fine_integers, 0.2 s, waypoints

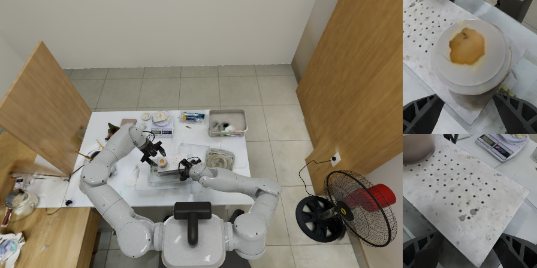R 390 67 137, 50 41 -76, 72 -69 10, 54. L 439 212 137, -21 -43 -88, -72 67 -16, 54. Camera -128 -46 1293, 54 2 -84, 0 -100 -2
39047,6658,13681,-25492,-11401,-9855,5409,43932,21222,13708,10382,-25309,4660,5373

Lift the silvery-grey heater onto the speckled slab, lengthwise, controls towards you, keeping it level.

38472,7867,14494,-25277,-11082,-10178,4156,44184,19113,14417,9638,-25275,5272,4226
